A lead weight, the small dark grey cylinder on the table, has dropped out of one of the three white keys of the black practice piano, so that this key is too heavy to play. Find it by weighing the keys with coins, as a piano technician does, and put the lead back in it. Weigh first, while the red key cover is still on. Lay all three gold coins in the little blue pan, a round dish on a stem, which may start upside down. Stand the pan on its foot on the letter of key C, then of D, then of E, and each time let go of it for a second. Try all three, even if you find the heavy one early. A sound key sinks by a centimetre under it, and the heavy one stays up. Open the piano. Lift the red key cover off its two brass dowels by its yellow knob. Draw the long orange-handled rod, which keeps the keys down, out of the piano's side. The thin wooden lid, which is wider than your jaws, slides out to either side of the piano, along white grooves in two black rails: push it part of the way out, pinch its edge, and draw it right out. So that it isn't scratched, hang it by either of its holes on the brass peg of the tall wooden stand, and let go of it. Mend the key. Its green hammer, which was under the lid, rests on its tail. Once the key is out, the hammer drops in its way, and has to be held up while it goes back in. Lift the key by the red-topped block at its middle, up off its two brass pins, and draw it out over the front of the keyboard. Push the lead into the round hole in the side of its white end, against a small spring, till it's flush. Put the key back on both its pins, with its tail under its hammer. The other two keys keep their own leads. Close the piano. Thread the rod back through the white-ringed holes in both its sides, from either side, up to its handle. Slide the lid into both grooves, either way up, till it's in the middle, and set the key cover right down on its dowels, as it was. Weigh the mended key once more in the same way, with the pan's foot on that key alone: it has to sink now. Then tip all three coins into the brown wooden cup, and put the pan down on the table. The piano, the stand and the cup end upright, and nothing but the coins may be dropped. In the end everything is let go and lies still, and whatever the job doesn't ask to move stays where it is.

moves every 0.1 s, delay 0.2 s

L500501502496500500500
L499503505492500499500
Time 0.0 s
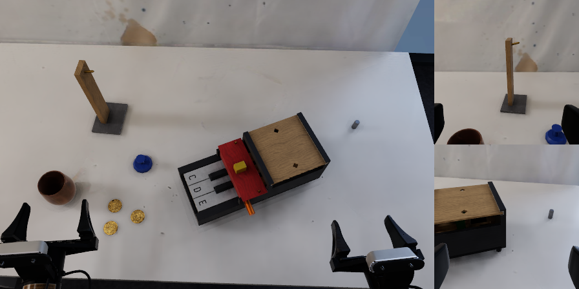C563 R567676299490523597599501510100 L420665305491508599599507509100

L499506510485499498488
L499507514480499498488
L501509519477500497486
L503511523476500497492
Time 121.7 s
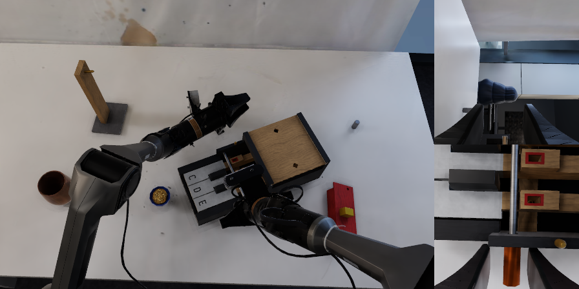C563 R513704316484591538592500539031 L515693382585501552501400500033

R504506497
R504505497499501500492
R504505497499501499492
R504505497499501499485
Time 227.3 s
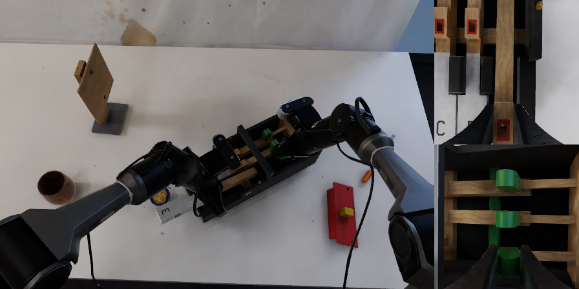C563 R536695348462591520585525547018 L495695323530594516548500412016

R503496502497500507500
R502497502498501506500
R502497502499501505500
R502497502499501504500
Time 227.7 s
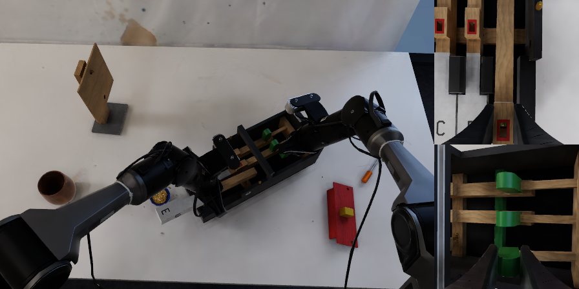C563 R537694348455588515582535546018 L495695323530594516548500412016

R501498502499500503500
R501499501
R501499501
hold
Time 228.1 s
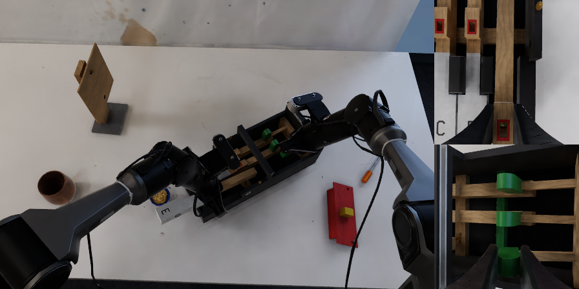C563 R537693348452587514581537545018 L495695323530594516548500412016

hold
R501499502
hold
hold
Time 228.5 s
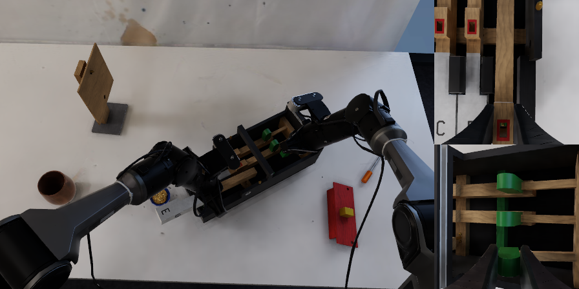C563 R538693348452587514581538545018 L495695323530594516548500412016

hold
hold
R500500500 L509501506
R499500499 L519502511
L527502516
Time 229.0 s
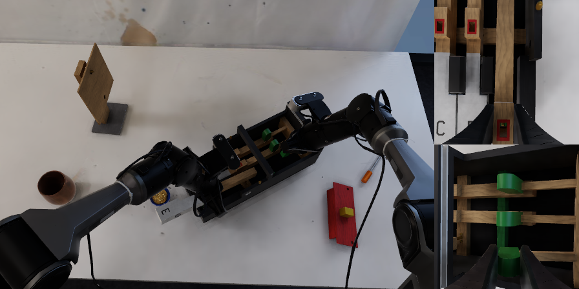C563 R538693348451586514581539545018 L495695323530594516548499412016

L530500518
R499501498 L529500517
R499501498 L526500515
R499501498 L518499510
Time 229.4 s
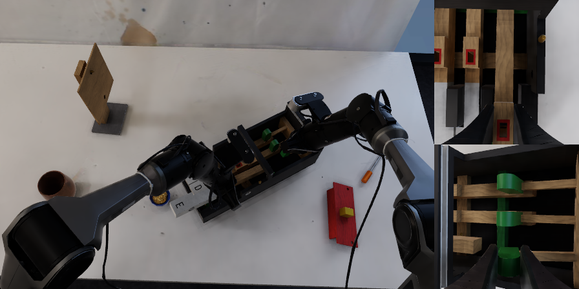C563 R538693348451586514581539545018 L504697328530594517548500412016

R499501498 L515498508
R499501498 L513498507
R499501498 L513498507
R499501498 L512498506
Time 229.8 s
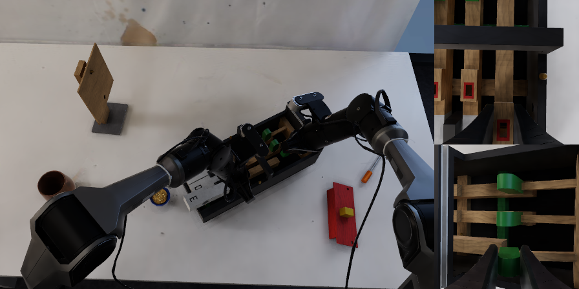C563 R538693348451586514580539545018 L510698332530594516548500413016

R499500498 L510497505
L508497505
L505496503
L505496502
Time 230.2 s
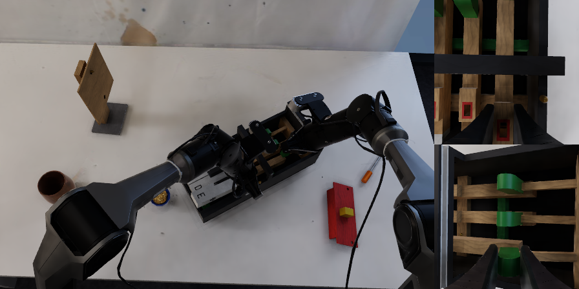C563 R538693348451586514580539545018 L514699334530594516548499413016

L506496502
L505497502
L504499502
L502498501
